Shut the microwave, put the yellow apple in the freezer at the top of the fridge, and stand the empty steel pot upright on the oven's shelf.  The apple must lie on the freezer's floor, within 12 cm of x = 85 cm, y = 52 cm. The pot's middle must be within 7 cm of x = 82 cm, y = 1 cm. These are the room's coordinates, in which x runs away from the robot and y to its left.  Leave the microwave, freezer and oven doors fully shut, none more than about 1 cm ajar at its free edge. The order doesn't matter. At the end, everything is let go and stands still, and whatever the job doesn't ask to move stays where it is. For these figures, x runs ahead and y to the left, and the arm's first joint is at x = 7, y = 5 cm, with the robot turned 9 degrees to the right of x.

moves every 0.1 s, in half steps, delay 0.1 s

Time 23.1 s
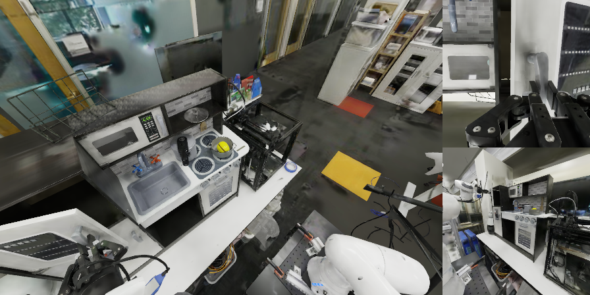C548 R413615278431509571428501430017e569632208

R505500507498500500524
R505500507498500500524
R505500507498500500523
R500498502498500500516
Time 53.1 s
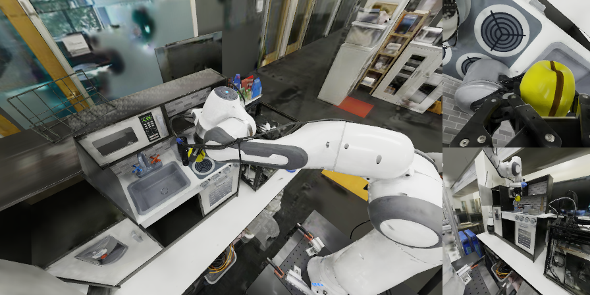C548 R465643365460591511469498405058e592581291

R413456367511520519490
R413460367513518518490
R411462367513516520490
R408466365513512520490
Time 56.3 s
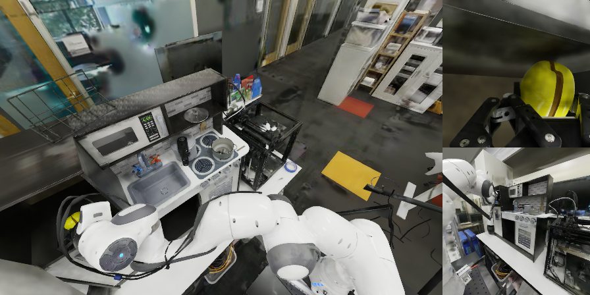C548 R371649301419547536458498409057e539626286

R491484495
R491484495
R491486495
R492490497
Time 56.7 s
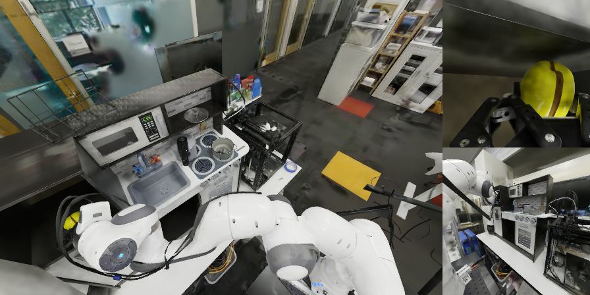C548 R371649301419546536458498409057e538626285

R494494499
hold
hold
hold
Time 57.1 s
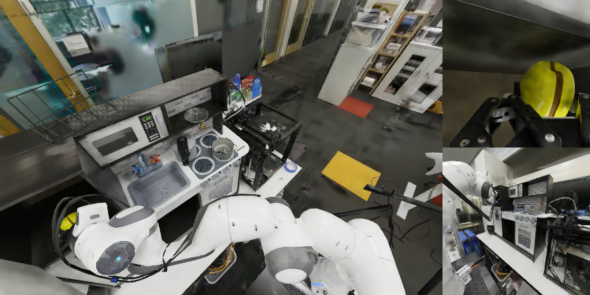C548 R370648300419545537458498409057e538628284

hold
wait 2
R502508500
R502514500
R502514500
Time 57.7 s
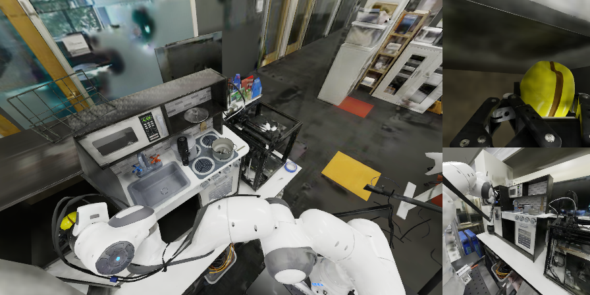C548 R370648301419545537458499409057e537629284

R502518498
R504520497
R503518495
R503518495
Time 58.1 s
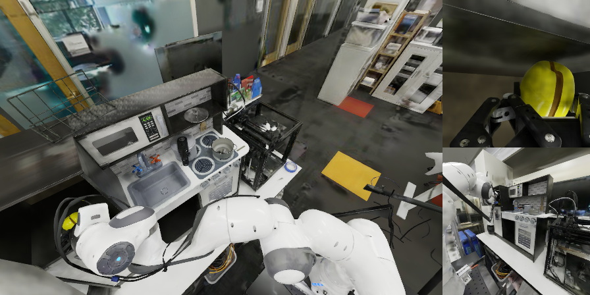C548 R370650301419546538457500410057e537629284

R503520495
R503518495
R503520494
R503526494
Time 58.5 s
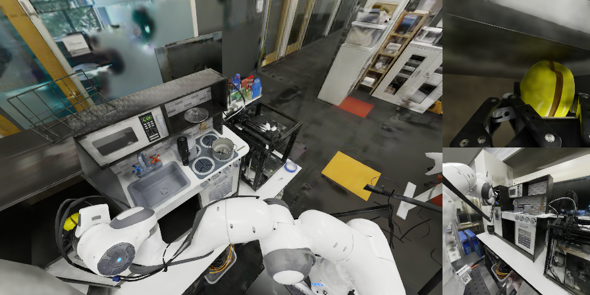C548 R370651301420546538457501410057e537630284

R503528494
R500500500500500500490
hold
hold
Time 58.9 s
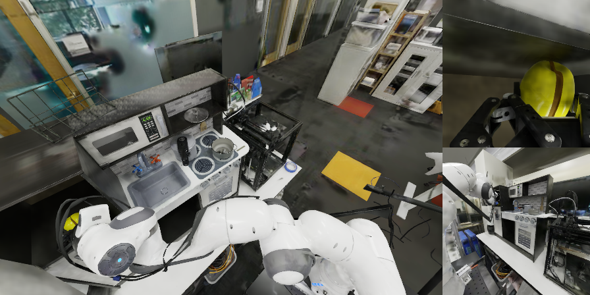C548 R369651302419545538457501410057e537630284

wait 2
R500502498500500500531
R500500498500500500531
R500500498500500500531
R500500498500500500523
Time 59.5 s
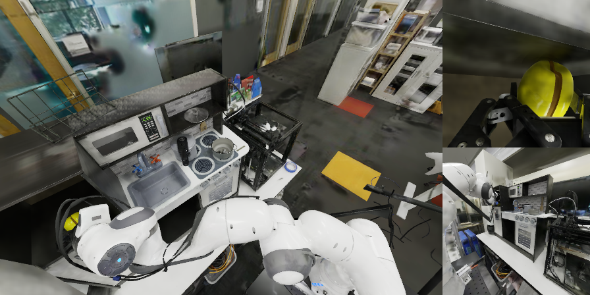C548 R370651302420545538457501410069e537630284

R500502500500500500515
R500502500500500500506
hold
hold
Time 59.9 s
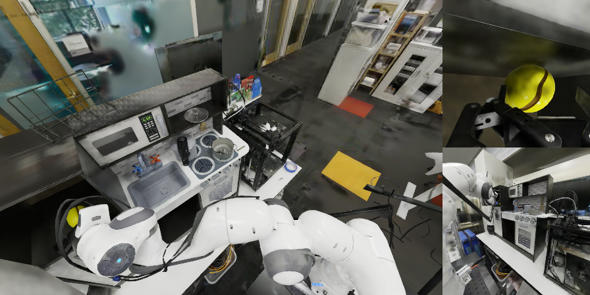C548 R370651301420545538457501410088e537630284

hold
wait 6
R508498497
R517494494
R538490483
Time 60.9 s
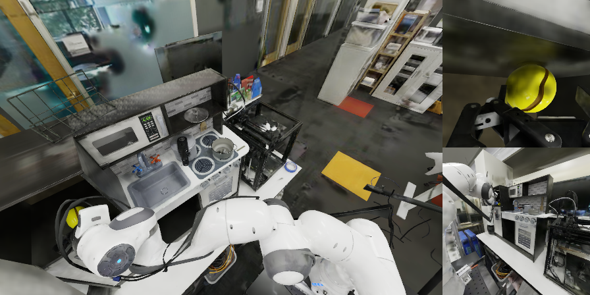C548 R369651301420545539457501410088e537629284

R557486474496498501500
R582480466
R604478467
R632478463497498496500
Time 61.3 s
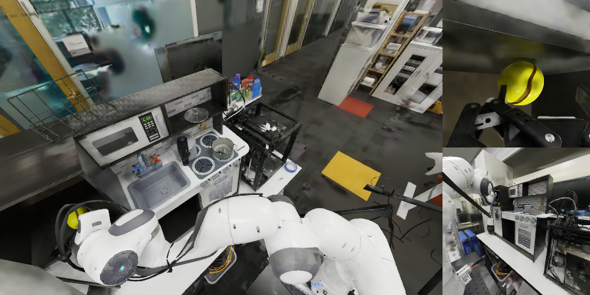C548 R373649296418544537459501409088e541622284

R656480458497498496500
R683484448498496498500
R704488441496494499500
R719494437496494499500
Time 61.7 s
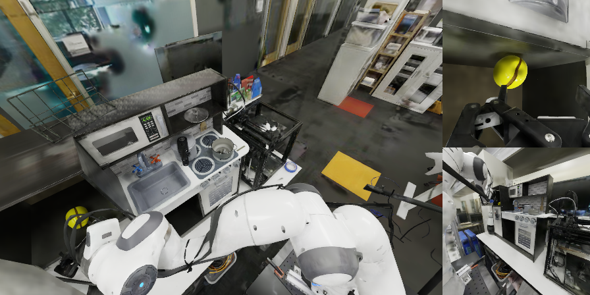C548 R386643286416542534463501407088e553604281

R729496434496494499500
R733494433496494501500
R733494433496492501500
R720494429496490503500
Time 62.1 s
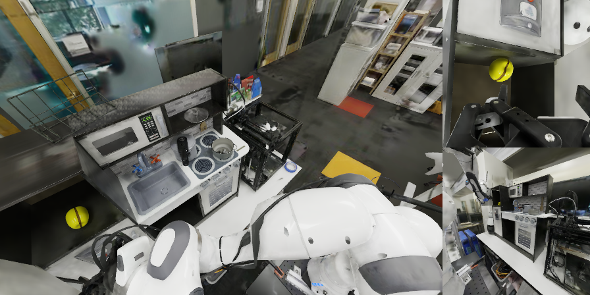C548 R410640271413540528470501405088e573587276

R708494424496490503500
R636498418496484503500
R568502412495480505500
R508508414495476505500
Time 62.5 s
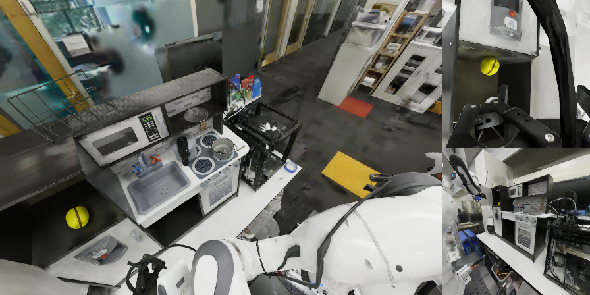C548 R432637256409537520479503402088e591579270

R470514415492474503500
R458516431492478501500
R456514444490482501500
R467514466490488499500
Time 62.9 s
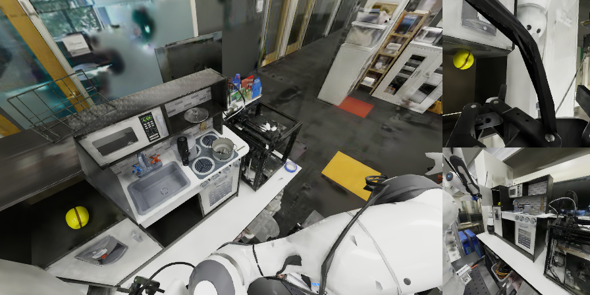C548 R430636243406533510491504400088e590579270

R481512482492492497500
R493508495492496497500
R502506500492498497500
R506506501494498497500
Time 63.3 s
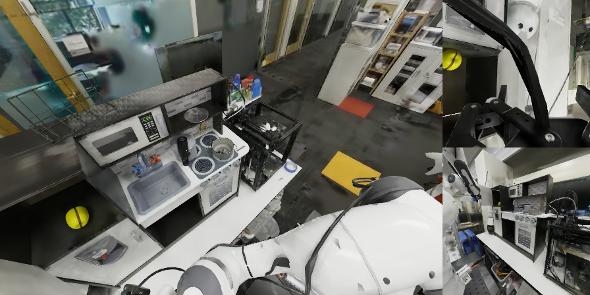C548 R426637240406533506494503400088e585581270

R506506501494498497500
R507506505494498499500
R505504507
R503502508
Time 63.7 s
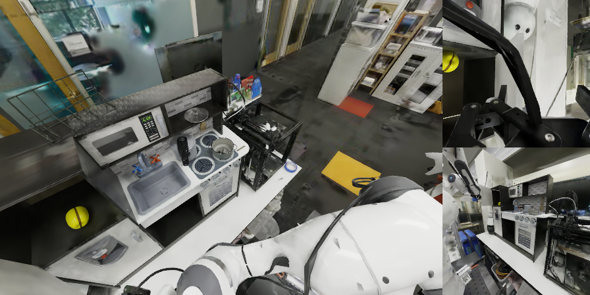C548 R426638239406534504496501400088e585581270

R503500506
hold
hold
hold
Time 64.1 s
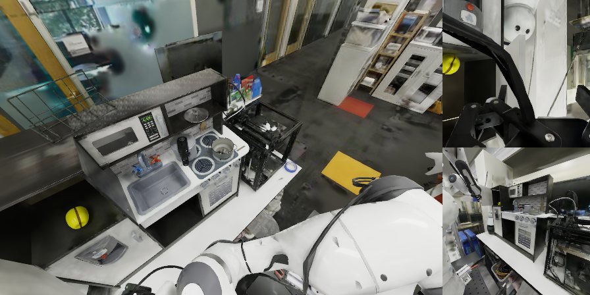C548 R427638240406534504496499400088e585581270

R473498512
R446498522
R412498533502502498500
R388502538502502498500
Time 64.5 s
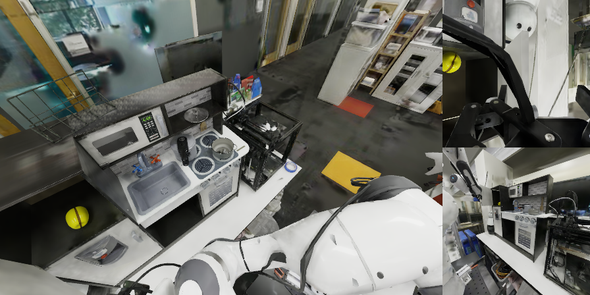C548 R424637242406533505495499400088e583582271

R380506539501504496500
R381508541501506496500
R416508546501506496500
R453504553502506498500
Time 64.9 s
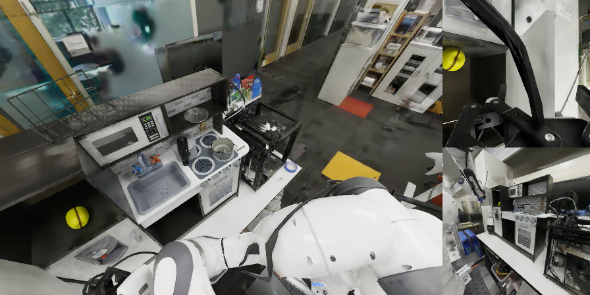C548 R410636249406534508491499400088e573586274

R487500564502508500500
R508494572502512500500
R527488595502526502500
R543486617503540506500
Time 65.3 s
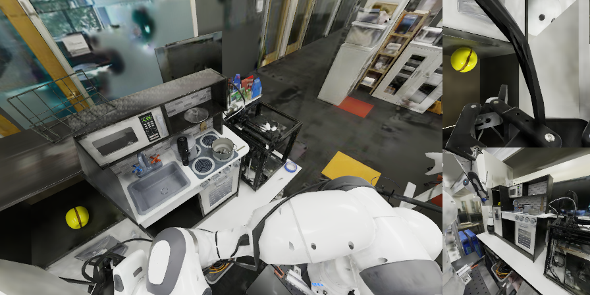C548 R406637257407534511488499401088e569589276

R548490643503550504500
R550496655502552502500
R537502660502552500500
R522502669500556498500
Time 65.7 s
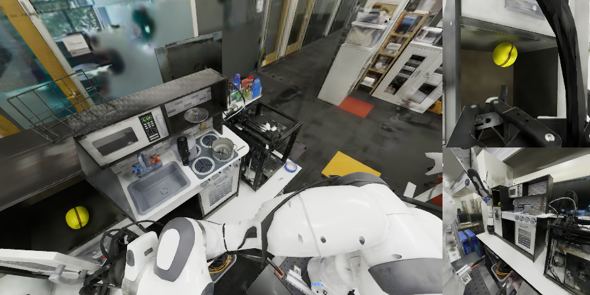C548 R409634278410530532467500406088e573586276

R500500658500554498500
R485502639499548496500
R474508601501536494500
R466510575501528494500
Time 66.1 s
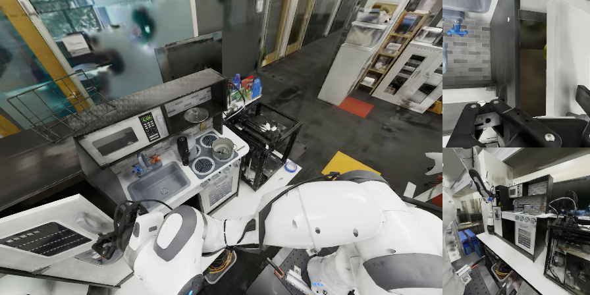C548 R410633301420529553444498417088e573587278

R472510546501518494500
R481512525501512494500
R490514512501508492500
R495514507501506492500
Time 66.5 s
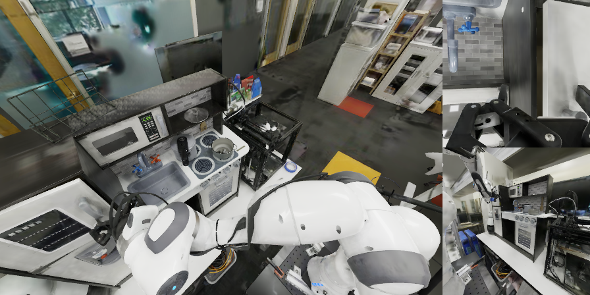C548 R407633308425528559438498422088e569589279

R499514504501504492500
R498516502501504492500
R498514500501504492500
R498510498501502494500
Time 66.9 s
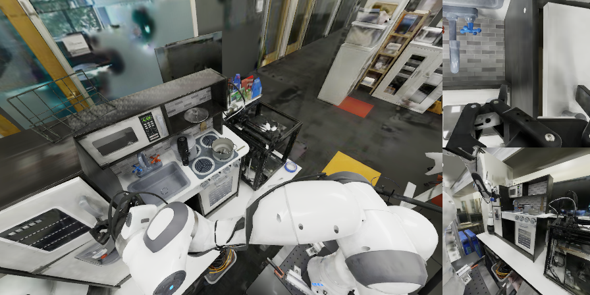C548 R407634309426530560437499423088e568590279

R498506498
hold
hold
hold
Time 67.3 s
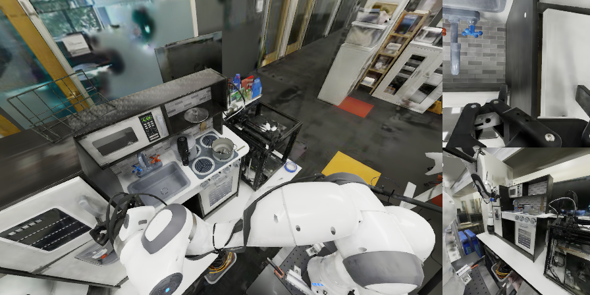C548 R406635309427531561436501423088e567590279

R499498504
R495498509
R493500511
R490500516
R488502518
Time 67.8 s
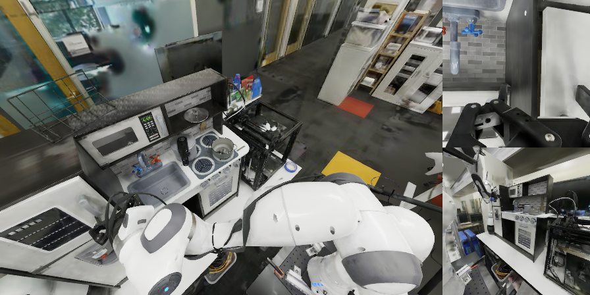C548 R406634309427531561436501423088e567591279

R490502518
R488502518
R488502518
R488502514
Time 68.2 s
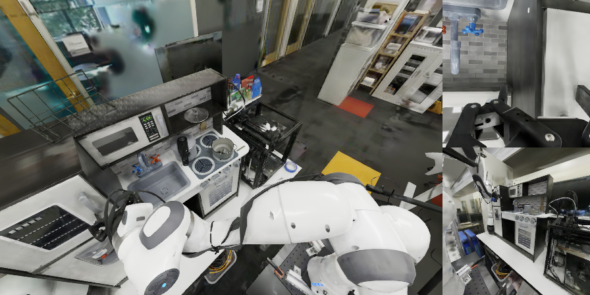C548 R405634312428531562435501424088e565592280

R488502514
R486502518
R485502520
R500500500500500500500
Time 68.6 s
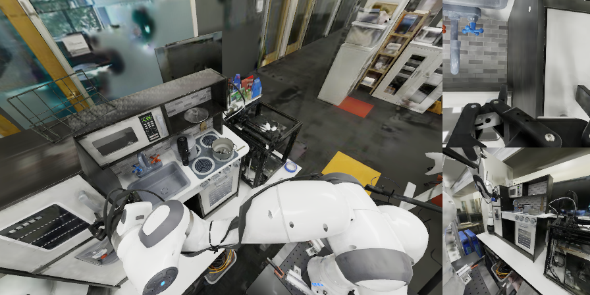C548 R404634312428531562436501424088e565592280

hold
hold
hold
R517504477498500498460
R536508455495502497460
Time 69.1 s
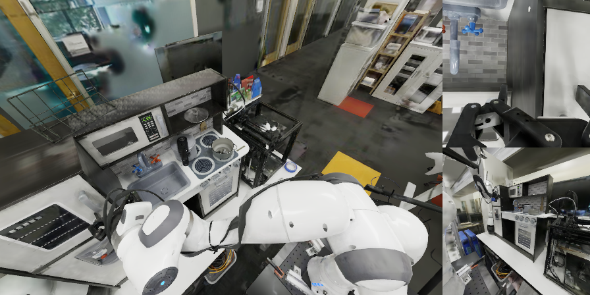C548 R404634312428531561436501423087e565592280

R571514427489504491463
R607520410484506488473
R632518445473512482482
R648516489464516477490
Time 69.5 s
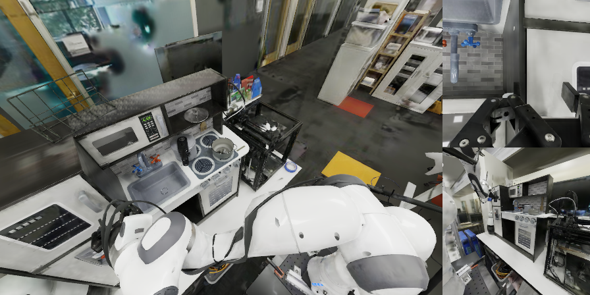C548 R409638302430539560434498425054e568589278

R645512538460520473500
R637512570458520474500
R627514581456520474500
R620518580456520474500
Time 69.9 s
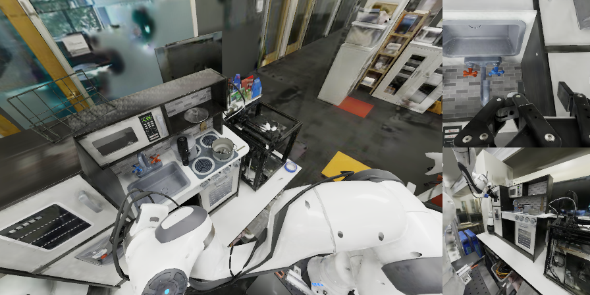C548 R426640305443561555426491433048e579583276

R625520581454520474500
R629522583452518472500
R640526593454514474500
R650528602456510476500
